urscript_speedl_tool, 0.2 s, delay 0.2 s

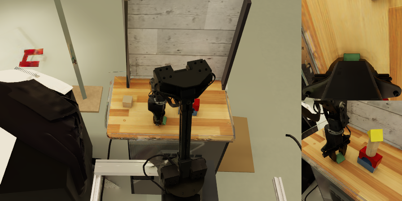R 26 793 532, 0 100 0, 20 0 98, 29. Camera 809, 0 80 60, 100 0 0

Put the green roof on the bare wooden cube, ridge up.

speedl(in_tool([0.055, 0.011, -0.132, 0.01, 0.01, 0.03]), a=5)
rq_move(255)
